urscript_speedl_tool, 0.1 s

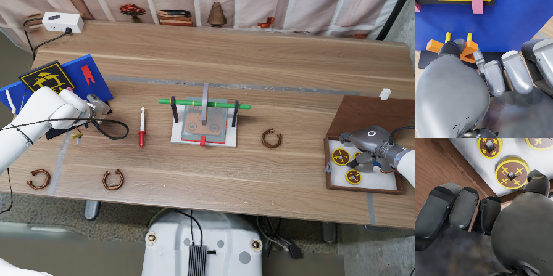R 461 976 359, 9 100 1, 9 0 -100, 69, tips -71 -124 232, -68 -207 232, -28 -136 138, -7 -141 132, 7 -153 121. L -433 929 502, -68 31 67, 63 70 32, 15, tips -61 154 218, -62 180 219, -32 148 126, -15 158 120, 5 161 111. Camera 1036, 0 92 39, 100 0 0

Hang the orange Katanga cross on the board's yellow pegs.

speedl(in_tool([0.000, 0.000, 0.000, 0.00, 0.00, 0.00]), a=5) # right
rq_move(65) # right
set_thumb([0.000, 0.000, 0.000]) # right
set_index([0.000, 0.000, 0.000]) # right
set_middle([0.000, 0.000, 0.000]) # right
set_ring([0.000, 0.000, 0.000]) # right
set_little([0.000, 0.000, 0.000]) # right
speedl(in_tool([0.021, -0.006, 0.038, 0.00, 0.00, 0.00]), a=5) # left
rq_move(255) # left
set_thumb([0.000, 0.000, 0.000]) # left
set_index([0.000, 0.000, 0.000]) # left
set_middle([0.000, 0.000, 0.000]) # left
set_ring([0.000, 0.000, 0.000]) # left
set_little([0.000, 0.000, 0.000]) # left
